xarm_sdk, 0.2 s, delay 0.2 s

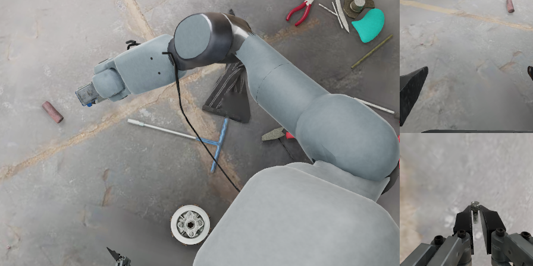R 621 -188 62, 37 -10 -92, 85 -37 38, 10. L 304 211 234, 81 -12 -58, -14 -99 1, 101. Camera 109 41 1453, 14 -19 -97, -81 -59 0
right.set_servo_cartesian([620.7, -188.3, 61.8, 157.8, -3.2, 67.4])
right.set_gripper_position(87)
left.set_servo_cartesian([303.8, 211.3, 234.4, 178.9, -54.7, -7.4])
left.set_gripper_position(850)

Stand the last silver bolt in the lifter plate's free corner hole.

right.set_servo_cartesian([572.0, -162.9, 104.1, 160.9, -12.9, 69.8])
right.set_gripper_position(34)
